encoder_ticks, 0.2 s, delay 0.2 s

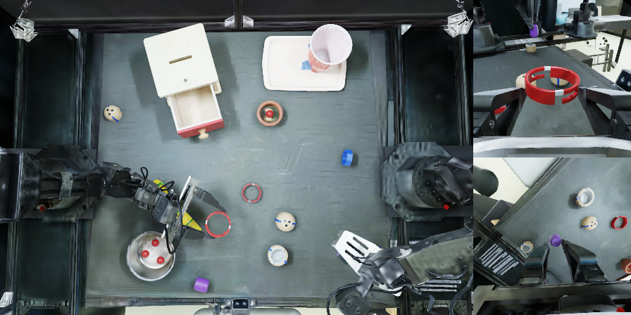R joints 33 -19 41 5 54 -20, -168 -241 128, -19 16 -97, 63 78 1, 23. L joints -1 14 58 25 -67 -7, -95 51 103, -42 -90 -14, -91 42 0, 56. Camera 3 -6 849, 8 1 -100, 0 -100 -1
2421,1827,2510,2110,2664,1819,23,2033,2208,2704,2337,1286,1963,56

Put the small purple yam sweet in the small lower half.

2514,1715,2603,2092,2680,1885,0,2033,2208,2704,2337,1286,1963,16
